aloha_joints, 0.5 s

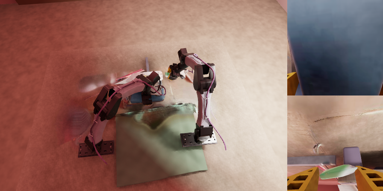R joints 2 137 105 -48 -29 102, 484 -212 -1, 12 49 -86, -99 16 -5, 44. L joints -49 125 96 -49 -5 43, 315 -28 28, 20 -9 -98, -98 1 -20, 93. Camera -161 27 948, 46 -3 -89, -9 -100 -2
[-0.855, 2.183, 1.668, -0.851, -0.092, 0.743, 1.00, 0.035, 2.397, 1.825, -0.844, -0.510, 1.788, 0.47]

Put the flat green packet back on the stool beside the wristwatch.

[-0.855, 2.179, 1.672, -0.876, -0.082, 0.741, 0.93, 0.077, 2.464, 2.068, -1.159, -0.600, 1.593, 0.20]
